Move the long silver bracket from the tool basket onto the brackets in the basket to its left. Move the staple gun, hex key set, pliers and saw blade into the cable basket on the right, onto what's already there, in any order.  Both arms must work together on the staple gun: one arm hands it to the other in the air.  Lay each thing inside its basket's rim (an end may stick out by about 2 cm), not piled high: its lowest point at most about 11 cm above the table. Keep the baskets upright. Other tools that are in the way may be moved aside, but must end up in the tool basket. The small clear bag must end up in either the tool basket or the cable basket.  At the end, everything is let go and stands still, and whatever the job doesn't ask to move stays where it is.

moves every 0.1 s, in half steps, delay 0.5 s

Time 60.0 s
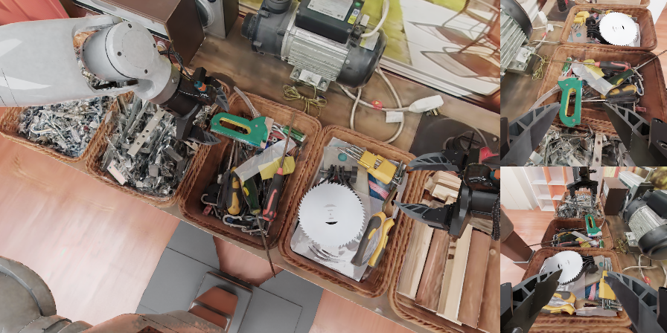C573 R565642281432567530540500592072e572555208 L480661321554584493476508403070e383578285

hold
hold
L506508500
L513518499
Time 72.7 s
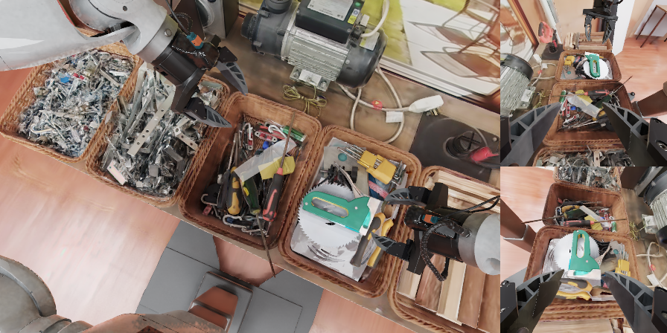C573 R558651268457585530538486592065e565542194 L491633313565571472460500408067e386573285

hold
hold
hold
hold
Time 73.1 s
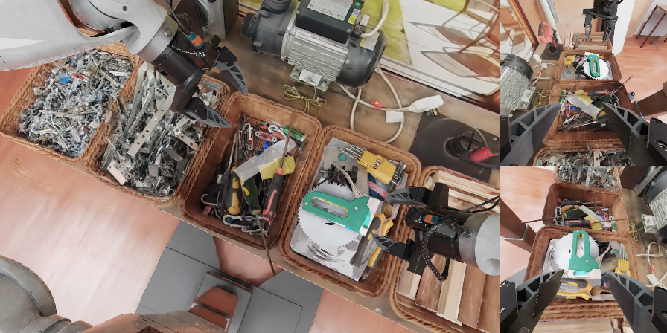C573 R558651268457585530538486592065e565542194 L491633313565571472460500408067e386573285

done
